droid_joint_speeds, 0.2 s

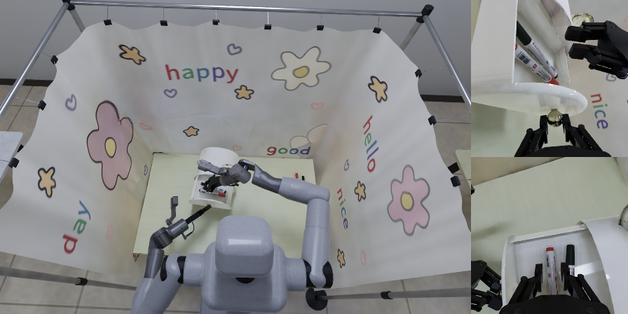R joints 78 13 -88 -85 79 49 6, 408 182 241, 9 64 -76, 96 -25 -9, 24. L joints 44 27 -18 -124 -91 44 -10, 312 169 192, 66 -69 -28, -5 -42 91, 21. Camera -86 38 1427, 49 0 -87, 3 -100 1

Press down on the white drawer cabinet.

[-0.03, 0.13, 0.38, -0.22, 0.47, 0.22, -0.82, 0.64, -0.24, 0.03, 0.09, 0.10, -0.08, 0.03, 0.16, 0.82]
